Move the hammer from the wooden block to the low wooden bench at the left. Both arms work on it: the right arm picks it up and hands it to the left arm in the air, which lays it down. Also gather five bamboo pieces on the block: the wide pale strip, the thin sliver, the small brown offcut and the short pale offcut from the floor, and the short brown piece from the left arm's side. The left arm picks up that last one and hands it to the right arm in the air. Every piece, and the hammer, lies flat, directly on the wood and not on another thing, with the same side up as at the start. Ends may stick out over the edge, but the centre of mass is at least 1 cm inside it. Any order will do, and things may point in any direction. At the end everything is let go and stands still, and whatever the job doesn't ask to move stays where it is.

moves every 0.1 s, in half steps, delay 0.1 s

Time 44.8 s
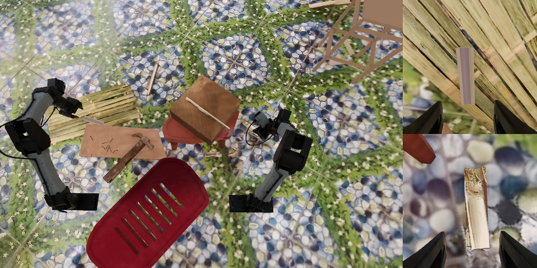C573 R582778343463587533569502572054 L328770359502600501531499595052

L485532491492490497500
L489528489492492497500
L491522491494492498500
L493522489494494498500
L493522489494494498500
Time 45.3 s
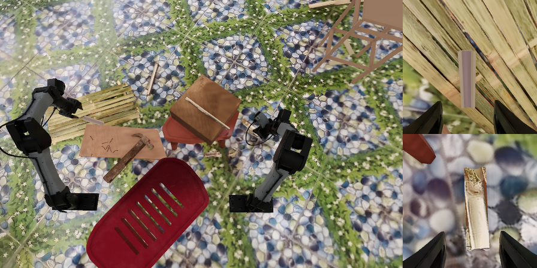C573 R582778343463587533569502572054 L327772359503600500529499596052

L491522489494494498500
L493518489494494500500
L496510494
hold
hold
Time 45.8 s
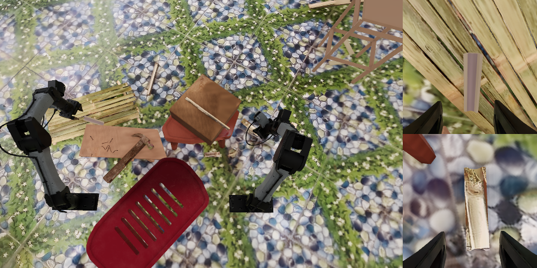C573 R582778343463587533569502572054 L326775358504600497526502597052

hold
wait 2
R495526512 L500530504500504500500
R488550525500498500500 L501558508
R484562531 L502574506500506500500
R478556524 L502572506500506500500
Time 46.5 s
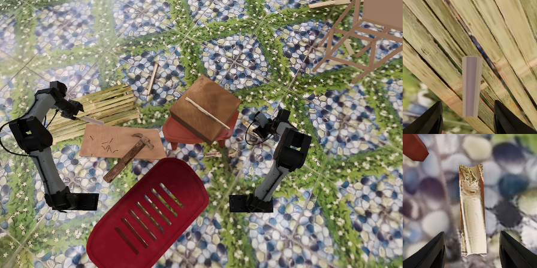C573 R582785345464587532569502572054 L326782358504600496526502597052

R478542522 L502556502500506500500
R482532521 L502544502500506500500
R485526517 L502536502502506500500
R487520515 L502526504502506500500
R487516513502498500500 L502522502
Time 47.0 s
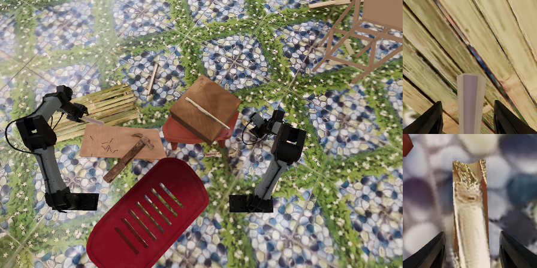C573 R580793348464588532569503572054 L326790359504600497526502596052

R487514513 L504524498
R487514511 L502524502
R485514511 L502522500
R485514511 L502524500
R487512511 L504522500
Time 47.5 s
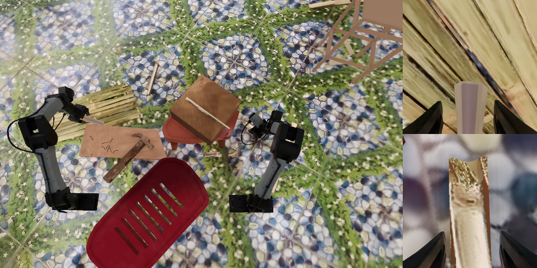C573 R579797349463587532569502573054 L326794359504600496527503596052

R487506509 L504516500
R489500509 L502510500
R489500507 L502506500
R489500507 L502506500
R489500507502498500496 L502506500502506500495
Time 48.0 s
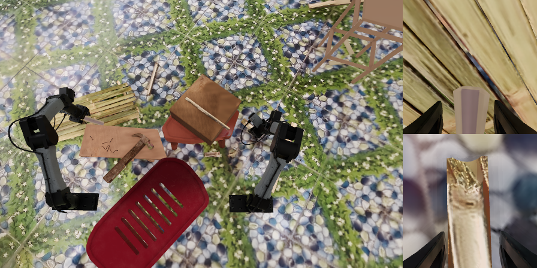C573 R579798349463587532569502573054 L326795358504600496527503596052

R490500505 L502506500502506500495
R494500504 L502506496
L503506492
L503506492
L503504492
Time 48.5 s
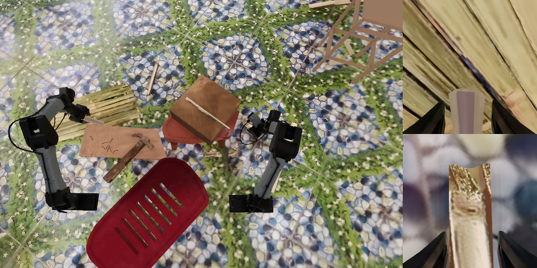C573 R578798350463587532568502573051 L326796359504600497529502596047

R500500500500500500460 L502502496498500500460
R500500500500500500460 L500502496498498500460
R500500500500500500466 L500502494498498500472
R500500500500500500466 L500500494498498500472
R500500500500500500466 L500502494498498500472
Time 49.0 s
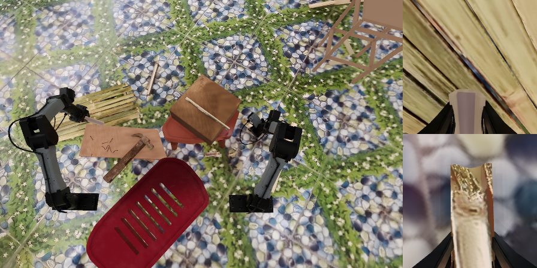C573 R578798350463587532568502573035 L326796359504600498529501596029

L500502494
L500502494
L500502494
L500502494
hold
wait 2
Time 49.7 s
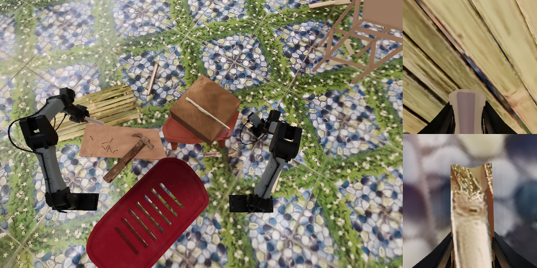C573 R578798350463587532568502573035 L326796359504600497529501596029

hold
R502474498 L502476500
R504450496 L502452500
R504410500 L521418510502502500490
R507370511506500498490 L538386525510504501490
R506338529514500497490 L568362550520506502490
R506374531514500495490 L558378557524506502490
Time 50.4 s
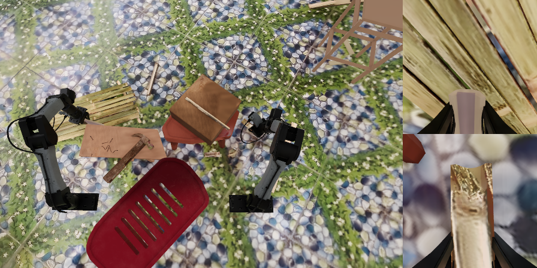C573 R577786348462588528568507573035 L331789355505599490529508595029

R499374532514500497490 L574382556526504500490
R490370523510500499490 L585388543522502498490
R488344525512500499490 L603380538522504496490
R491322537520502496490 L619370540525506494490
R495362532520502496490 L586390535523502494490
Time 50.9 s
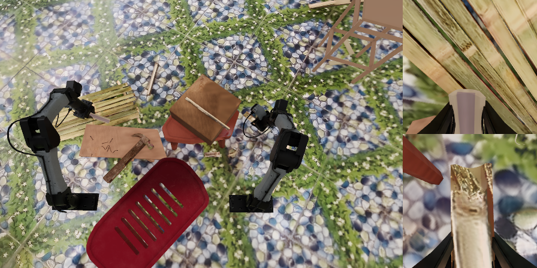C573 R575764352462588530568505573035 L348775359504600497534501594029

R492370523516502497490 L584392529523502494490
R485370509510502499490 L591392519523502492490
R481346511514502497490 L606380510523502492490
R480322519522502496490 L626368504523506490490
R489360515520502496490 L592390507521504490490
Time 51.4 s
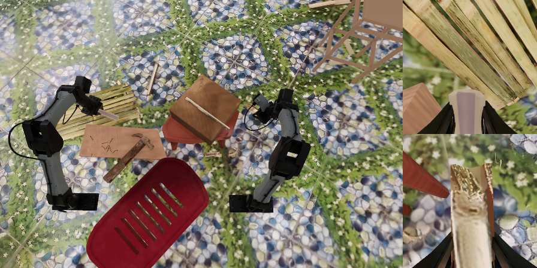C573 R572741355462586534568501573035 L366762359506600503537495593029

R489368509518504497490 L586396503521502488490
R482370499512504499490 L591396491519502487490
R474346498516504497490 L606386482519502487490
R466326499522504496490 L626372474523506486490
R478364496520502498490 L591394485521504486490
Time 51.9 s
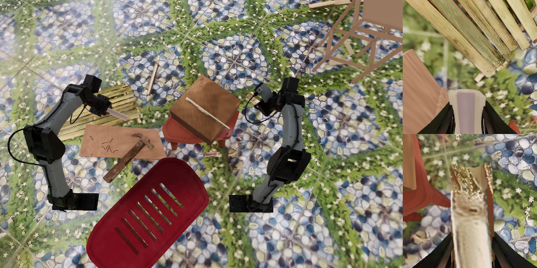C573 R568719357463585539569497572035 L384749355509599509540488591029

R477370492518504497490 L584396483519504485490
R463376483514502499490 L586398473517504485490
R443362481516500499490 L601388462519506483490
R420366478516498499490 L620372453524508480490
R408378475514498499490 L616368449524508478490
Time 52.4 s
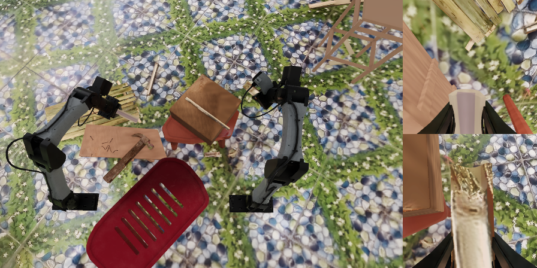C573 R558697356463582544568491573035 L403737348515598515543480588029

R407422481506496498490 L598382454522506478490
R417460487500496500490 L582396456518504479490
R432496495492498499490 L569408463516504481490
R460514501488500497490 L550422476513502483490
R474524504488502497490 L533432489513502485490
